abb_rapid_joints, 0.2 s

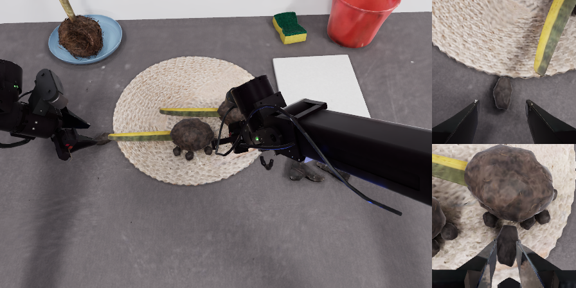R joints 30 117 80 -20 11 13, 448 -80 44, 54 12 -83, 23 -97 0, 19. L joints 6 122 88 -41 35 63, 460 259 45, 28 -54 -79, -88 -48 2, 47. Camera 75 -4 602, 53 -1 -84, -3 -100 0
T_ROB_R: MoveAbsJ [30.2,116.6,80.3,-20.0,10.6,13.2], vmax, fine, tool0;
T_ROB_R: g_MoveTo 18.7;
T_ROB_L: MoveAbsJ [6.4,121.6,88.2,-40.7,35.1,62.8], vmax, fine, tool0;
T_ROB_L: g_MoveTo 46.8;

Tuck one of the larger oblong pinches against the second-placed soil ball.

T_ROB_R: MoveAbsJ [30.2,118.3,80.9,-18.2,11.9,14.2], vmax, fine, tool0;
T_ROB_R: g_MoveTo 18.1;
T_ROB_L: g_MoveTo 46.3;
